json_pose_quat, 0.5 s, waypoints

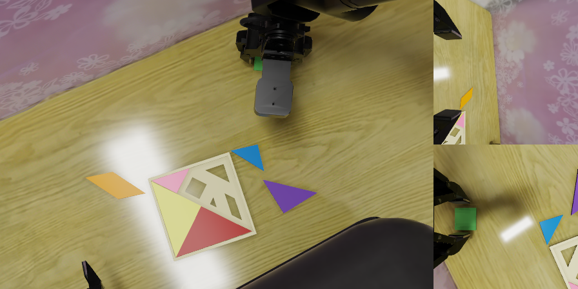R 418 -190 18, 0 0 -100, 54 84 0, 52. L 262 225 191, 81 -13 -57, -16 -99 1, 107. Camera 177 25 1080, 14 -7 -99, -45 -89 0
{"right": {"position": [0.418, -0.190, 0.018], "rotation": [0.001, -0.279, -0.960, 0.000], "gripper": 0.052}, "left": {"position": [0.262, 0.225, 0.191], "rotation": [0.040, 0.882, -0.068, 0.464], "gripper": 0.107}}

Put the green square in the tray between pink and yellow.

{"right": {"position": [0.419, -0.189, 0.010], "rotation": [0.000, -0.279, -0.960, 0.000]}}
